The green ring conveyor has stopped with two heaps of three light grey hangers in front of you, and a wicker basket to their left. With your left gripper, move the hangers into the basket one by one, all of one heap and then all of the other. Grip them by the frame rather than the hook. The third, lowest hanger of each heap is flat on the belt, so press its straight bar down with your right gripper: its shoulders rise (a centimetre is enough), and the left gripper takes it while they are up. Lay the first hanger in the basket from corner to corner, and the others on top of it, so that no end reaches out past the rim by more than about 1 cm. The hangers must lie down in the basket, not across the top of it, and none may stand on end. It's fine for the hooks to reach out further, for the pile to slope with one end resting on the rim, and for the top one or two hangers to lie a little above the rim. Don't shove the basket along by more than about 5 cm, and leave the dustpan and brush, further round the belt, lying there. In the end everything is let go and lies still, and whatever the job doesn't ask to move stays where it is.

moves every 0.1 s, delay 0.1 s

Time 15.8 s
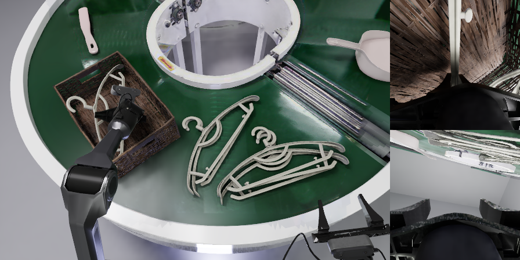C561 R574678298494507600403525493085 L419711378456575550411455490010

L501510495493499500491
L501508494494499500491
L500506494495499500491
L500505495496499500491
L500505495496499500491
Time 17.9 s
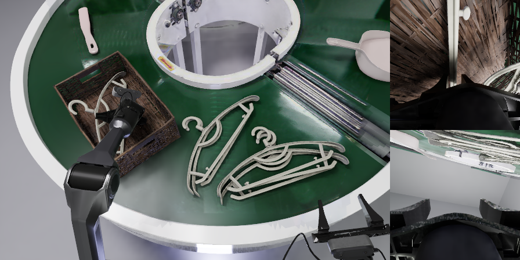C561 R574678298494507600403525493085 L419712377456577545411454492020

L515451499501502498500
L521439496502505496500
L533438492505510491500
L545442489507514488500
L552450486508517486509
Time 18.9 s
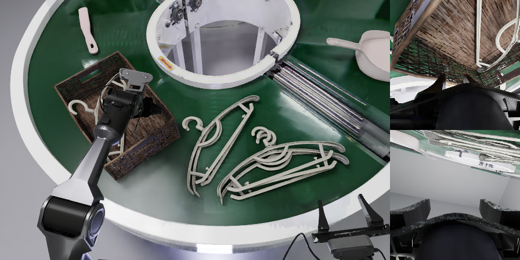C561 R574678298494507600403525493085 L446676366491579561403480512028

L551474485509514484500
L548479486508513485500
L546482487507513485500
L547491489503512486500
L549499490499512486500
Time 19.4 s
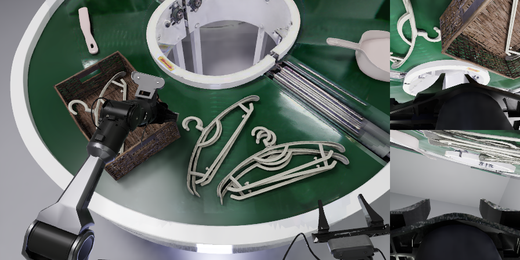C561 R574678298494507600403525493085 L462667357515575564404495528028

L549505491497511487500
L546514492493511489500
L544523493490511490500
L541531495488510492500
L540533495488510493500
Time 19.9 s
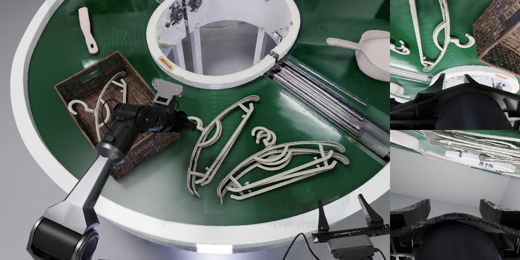C561 R574678298494507600403525493085 L477672350531579553409508541028

L537534495487510494500
L536535494487509494500
L535535492487509494500
L534535491488508493500
L532534490489507493500
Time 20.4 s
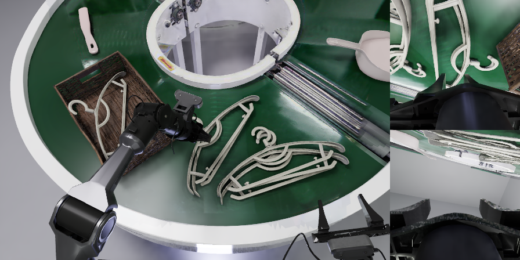C561 R574678298494507600403525493085 L487686346537587532415517550028

L530531491490506493500
L526524492492505493500
L522520493494503494500
L520517494496502494500
L518515494497501494500
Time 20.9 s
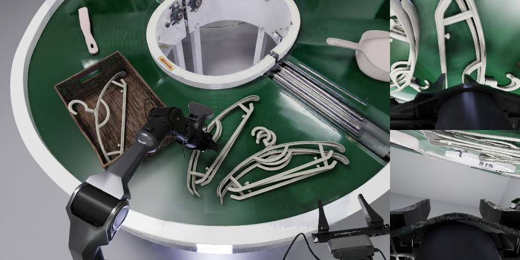C561 R574678298494507600403525493085 L492698343539590520419523554028

L517515495497500494500
L515514496497499494500
L515512497497499494500
L514511497497499494500
L514510496498500494500
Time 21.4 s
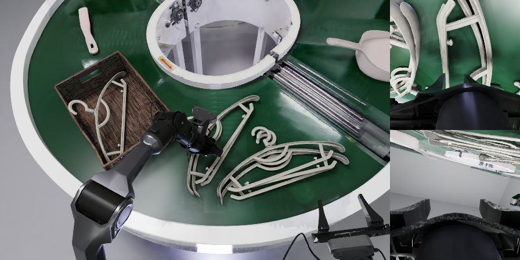C561 R574678298494507600403525493085 L495703341540590518420525554028

L514511496498499494500
L514509497498499494500
L513506497498499494500
L511503498498499494500
L511502498498499495500
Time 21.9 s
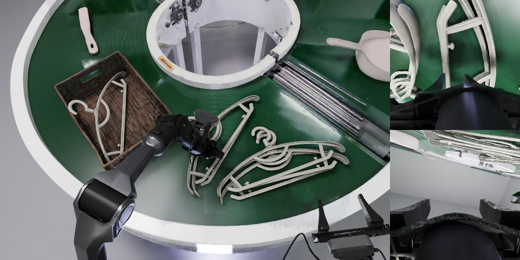C561 R574678298494507600403525493085 L495705341540590517420525555028

L511502498498498495500
L511502498498498495500
L509501498498498495500
L506501499498499496500
L503500499
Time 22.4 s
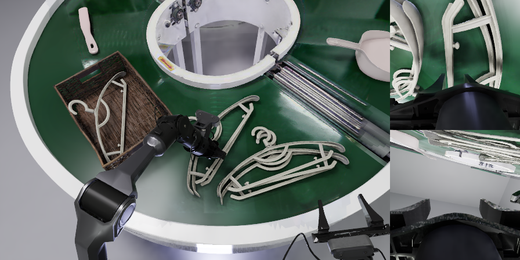C561 R574678298494507600403525493085 L498705340543589516421529554028

hold
hold
hold
hold
L502506499
L504511498
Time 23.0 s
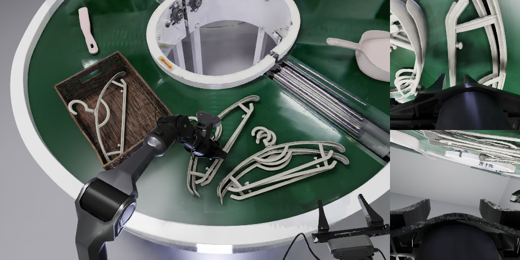C561 R574678298494507600403525493085 L498706340544588515421530554028

L505514498
L504511498
L504509498
L503508499
L503508499
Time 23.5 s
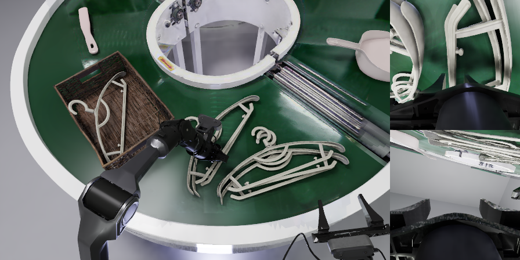C561 R574678298494507600403525493085 L499710339544588515421530553028

L503508499
L503507499
L503507498
L502505499
L501503499
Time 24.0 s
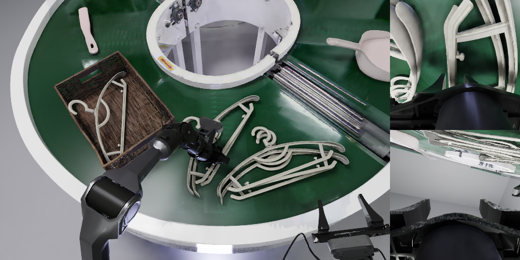C561 R574678298494507600403525493085 L500713339544588515421530553028

hold
hold
hold
L500500500501500500473
L500500500501500500472
L500499500500500500487
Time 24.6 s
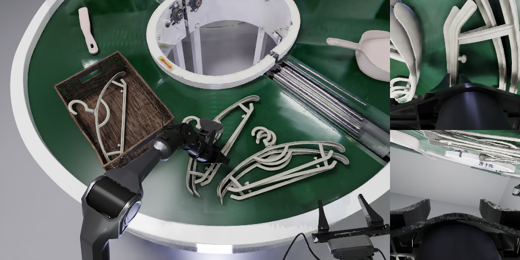C561 R574678298494507600403525493085 L500714339544588516421530553010

L500499500500500500491
L500499500500500500491
L500499500500500500491
L500488500
L501477499
L500459500501500500491
L500444501503499500491
L500433505510495499491
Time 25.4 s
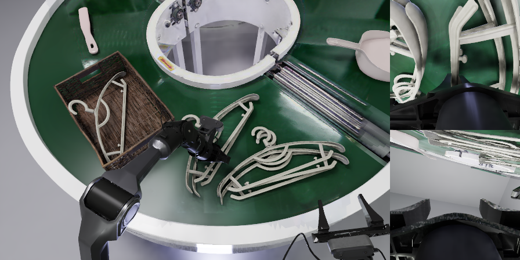C561 R574678298494507600403525493085 L501708338544589515421530553010

L500430508516491499491
L500430509520489497491
L500431511522488495491
L494433515524486494491
L488437517524486494491
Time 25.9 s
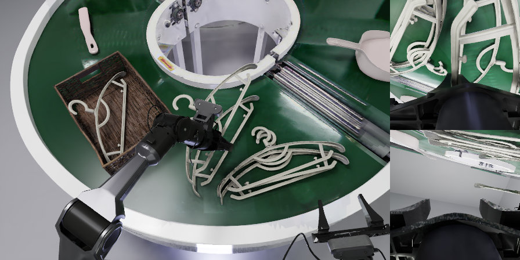C561 R574678298494507600403525493084 L501680340543581540415522547010

L477451523520486498491
L469463528517486501491
L475477524512490502491
L470483527511490504491
L465485529510490506491
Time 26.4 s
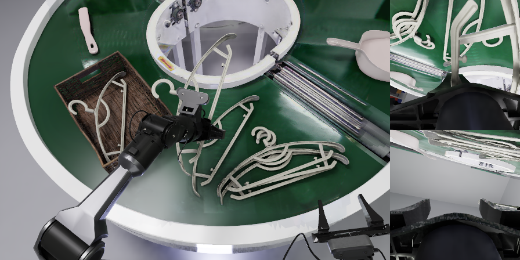C561 R574678298494507600403525493084 L493669344535574557408516537010

L460485531510489507491
L456487531509489509491
L455487531508489509491
L455489530508490510491
L453492528507490511491
